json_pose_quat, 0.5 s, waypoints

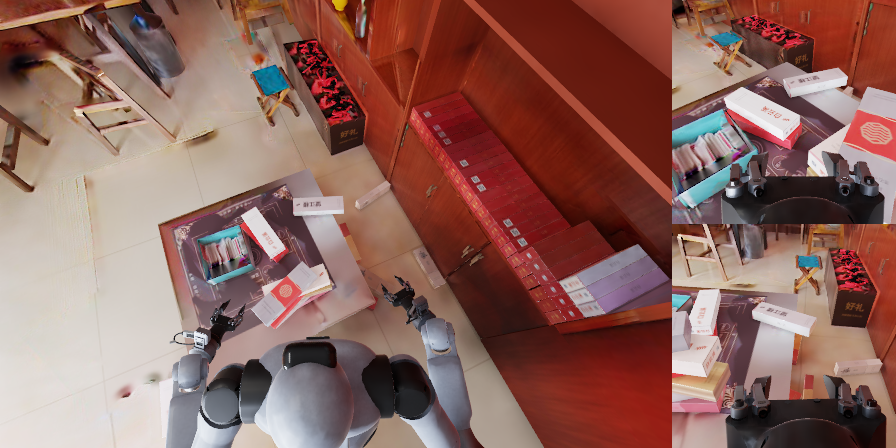R 340 -260 367, 74 34 -57, 45 -89 5, 60. L 277 323 358, 78 -23 -59, -29 -96 -1, 61. Camera 40 -42 1551, 42 -2 -91, -4 -100 0
{"right": {"position": [0.340, -0.260, 0.367], "rotation": [0.084, -0.860, -0.216, -0.454], "gripper": 0.060}, "left": {"position": [0.277, 0.323, 0.358], "rotation": [0.063, 0.882, -0.130, 0.449], "gripper": 0.061}}

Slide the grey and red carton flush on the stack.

{"right": {"position": [0.369, -0.208, 0.357], "rotation": [0.111, -0.841, -0.292, -0.441], "gripper": 0.029}, "left": {"position": [0.259, 0.320, 0.349], "rotation": [0.067, 0.885, -0.141, 0.438], "gripper": 0.030}}
